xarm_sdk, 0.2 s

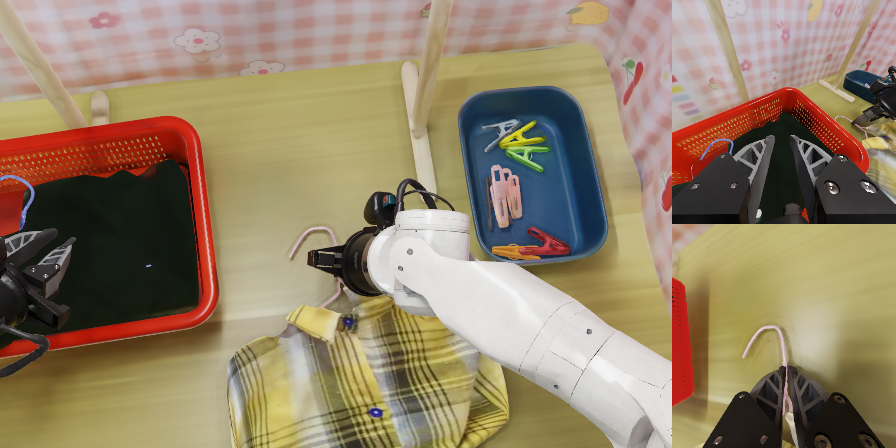R 434 28 17, 20 42 -88, 24 -90 -38, 5. L 343 323 194, 79 -23 -58, -27 -96 2, 20. Camera 103 -35 1057, 35 7 -93, 20 -98 0
right.set_servo_cartesian([434.5, 28.0, 17.0, -156.9, -16.4, 7.9])
right.set_gripper_position(49)
left.set_servo_cartesian([342.6, 323.5, 193.5, 178.3, -54.8, -14.0])
left.set_gripper_position(206)

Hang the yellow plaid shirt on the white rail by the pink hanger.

right.set_servo_cartesian([434.7, 28.2, 17.2, -156.9, -16.4, 7.9])
right.set_gripper_position(0)
left.set_servo_cartesian([342.6, 323.4, 193.5, 178.4, -54.8, -14.1])
left.set_gripper_position(204)
